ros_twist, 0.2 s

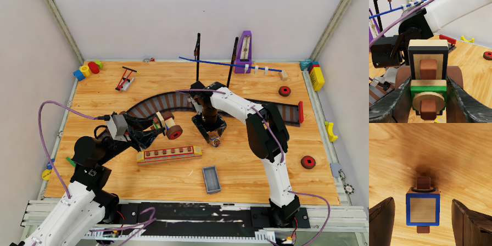R 305 -75 34, -2 0 -100, 51 -86 -1, 55. L 199 111 313, 49 -83 26, -86 -50 0, 31. Camera -178 10 953, 51 3 -86, 2 -100 -2

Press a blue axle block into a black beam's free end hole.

right_twist: {linear: {x: -0.002, y: 0.000, z: 0.000}, angular: {x: 0.00, y: 0.00, z: 0.00}}
right_gripper: {position: 0.056}
left_twist: {linear: {x: 0.000, y: 0.000, z: 0.000}, angular: {x: 0.00, y: 0.00, z: 0.00}}
left_gripper: {position: 0.019}
